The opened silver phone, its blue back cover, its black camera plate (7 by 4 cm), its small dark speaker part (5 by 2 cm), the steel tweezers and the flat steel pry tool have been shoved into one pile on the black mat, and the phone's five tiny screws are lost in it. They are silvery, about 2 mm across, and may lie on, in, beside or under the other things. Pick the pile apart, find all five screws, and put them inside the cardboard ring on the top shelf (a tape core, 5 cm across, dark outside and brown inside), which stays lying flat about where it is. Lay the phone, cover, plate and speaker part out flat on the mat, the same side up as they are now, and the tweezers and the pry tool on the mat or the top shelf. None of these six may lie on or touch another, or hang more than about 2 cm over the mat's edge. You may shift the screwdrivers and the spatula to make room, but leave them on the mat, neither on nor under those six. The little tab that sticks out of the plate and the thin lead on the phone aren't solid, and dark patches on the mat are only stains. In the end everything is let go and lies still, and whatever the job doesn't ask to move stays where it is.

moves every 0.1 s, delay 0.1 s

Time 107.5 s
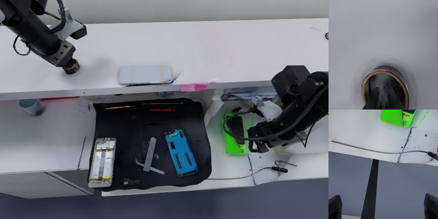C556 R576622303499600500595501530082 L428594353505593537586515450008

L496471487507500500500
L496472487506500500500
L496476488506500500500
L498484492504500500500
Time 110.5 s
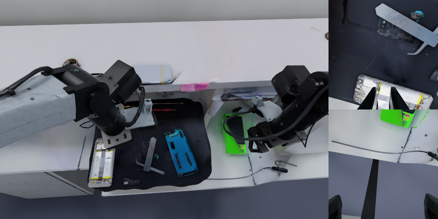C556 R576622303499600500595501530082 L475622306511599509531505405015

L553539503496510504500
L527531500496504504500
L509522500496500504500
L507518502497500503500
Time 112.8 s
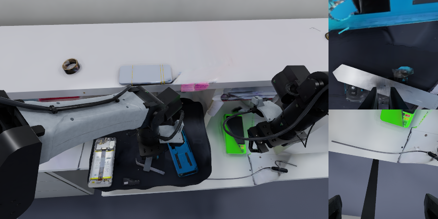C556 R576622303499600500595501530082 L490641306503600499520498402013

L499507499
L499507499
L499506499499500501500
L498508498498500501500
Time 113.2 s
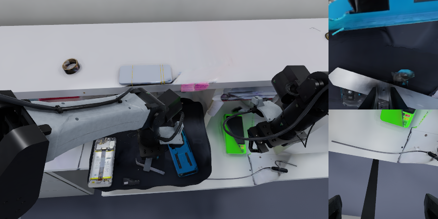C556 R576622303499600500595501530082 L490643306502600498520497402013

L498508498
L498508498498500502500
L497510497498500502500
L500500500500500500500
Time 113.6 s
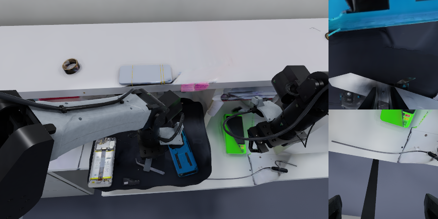C556 R576622303499600500595501530082 L490644306502600497520497402013

L500500500
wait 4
L499502499
L499504499
L499504499499500501495
L498504498499500501495
L499503499499500501495
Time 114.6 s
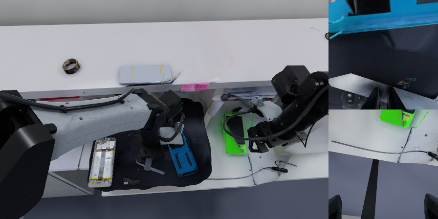C556 R576622303499600500595501530082 L490644306502600497520497402009

L498503499499500501495
L499503499
L499503500
L498503499
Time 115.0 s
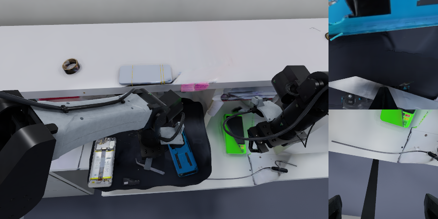C556 R576622303499600500595501530082 L491644306502600497520497402001

L498503499
L500493501502500498500
L502483503504500496500
L503475504505500495500
L504468505507500494500
L504469505507500494500
L503471505506500494500
L502476503505500495500
L502480502504500496500
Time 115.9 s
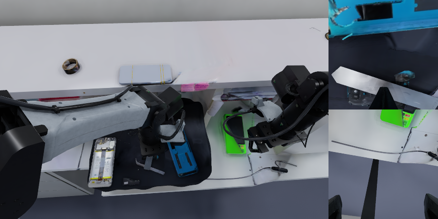C556 R576622303499600500595501530082 L491641307504600499520499402001

L502480502504500496500
L502480503504500496500
L501482502504500497500
L500489501
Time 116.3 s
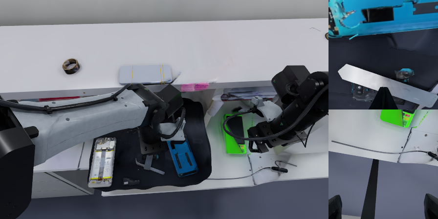C556 R576622303499600500595501530082 L492638308506600502520501402001

L498497499
L498502498
L499503499
hold
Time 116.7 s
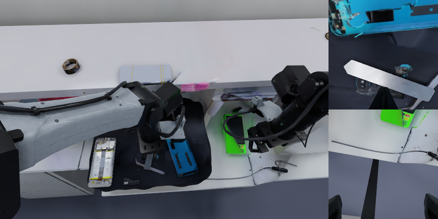C556 R576622303499600500595501530082 L492636308507600503520502402001

hold
L480482500502494499500
L460464500504488497500
L446446502507484495500
L439439508509481495500
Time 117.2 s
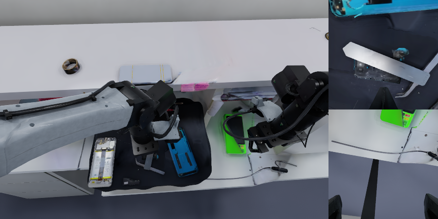C556 R576622303499600500595501530082 L485630306509599506525503403001

L437444509508480496500
L437451510507481497500
L435453517506481497500
L434452523506482497500
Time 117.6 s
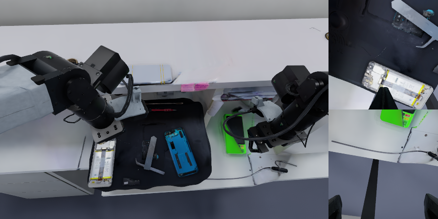C556 R576622303499600500595501530082 L464609309512598518546511412001

L437449532507483497500
L441442539510484496500
L450448546511485495500
L458458552510486495500
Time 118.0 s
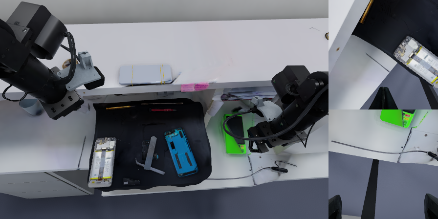C556 R576622303499600500595501530082 L442593317508596528566516426001

L472478561507487494500
L480493567505486494500
L485499571505485494500
L486498575506483493500
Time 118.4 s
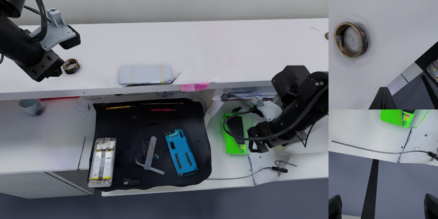C556 R576622303499600500595501530082 L431584336506592539577521440001

L489507554503487495500
L492520531497491497500
L495524515494495498500
L495522512495497499500
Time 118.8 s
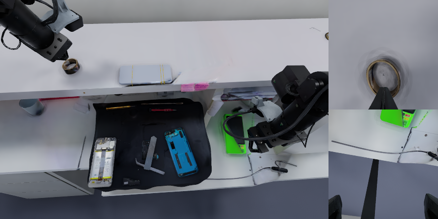C556 R576622303499600500595501530082 L430587351505591542584519449001

L495520510496498499500
L495518509496498500500
L495517508496498500500
L495516508496498499500
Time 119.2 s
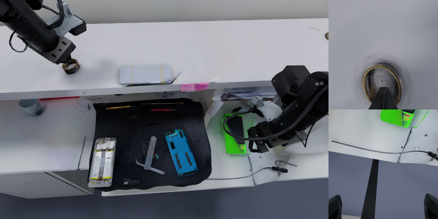C556 R576622303499600500595501530082 L430591352505592539584517449001

L495512508497498499508
L495508507498498499508
L495506507499498499506
L495506506
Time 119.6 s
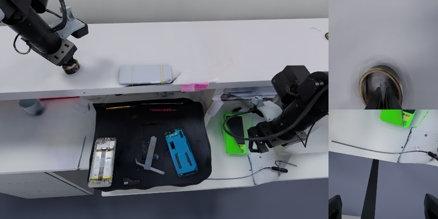C556 R576622303499600500595501530082 L430593352505593537585516449006

L495506506
L496506505
L498494502502499500500
L500481498505500499500
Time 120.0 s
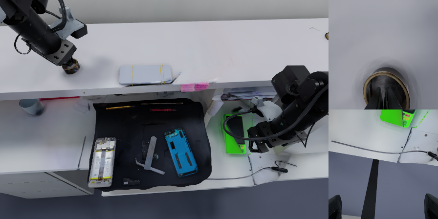C556 R576622303499600500595501530082 L428594353504593536585516450006

L498475493506500499500
L496470488507500499500
L496471489507501499500
L498476489506501499500
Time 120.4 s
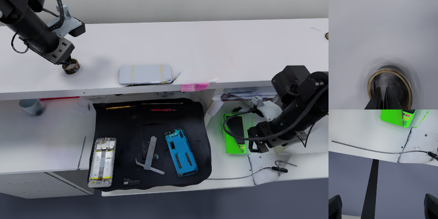C556 R576622303499600500595501530082 L427592353504592539586517452006

L501487492503501500500
L502494493
L502495493
L502495494
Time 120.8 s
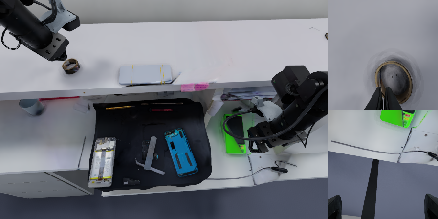C556 R576622303499600500595501530082 L427588352504591541586518452006

L502494494
L502493496
L502494498
L502498500
